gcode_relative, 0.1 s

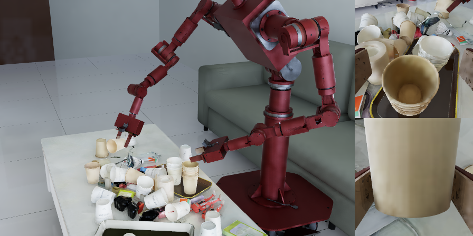R 551 -267 102, 47 23 -85, 56 -82 8, 56. L 322 162 186, 69 -60 -41, -63 -77 6, 73. Camera 964 1673 955, -33 -88 -34, -94 35 0

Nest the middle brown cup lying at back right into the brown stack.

T1 G91 G1 X0.1 Y-0.7 Z5.0 A0.0 B0.0 C0.0 S54.3
T2 G91 G1 X0.0 Y0.0 Z0.0 A0.0 B0.0 C0.0 S74.0
